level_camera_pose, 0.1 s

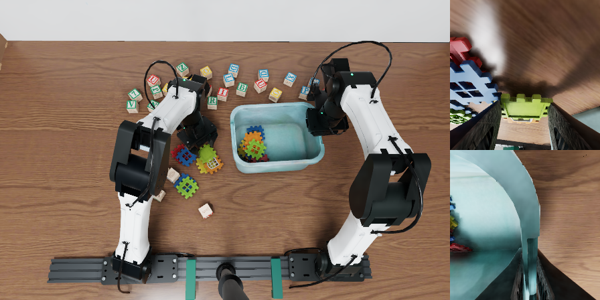R 278 790 346, -1 100 -2, 100 1 7, 13. L -51 869 322, 21 94 -29, 79 1 61, 50. Camera 893, 2 94 35, 100 -2 0
R570698337499600498600501507013 L487717331521594471579501561050

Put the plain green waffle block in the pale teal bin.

R570697337499600498600501507006 L487709330521593471579502561038
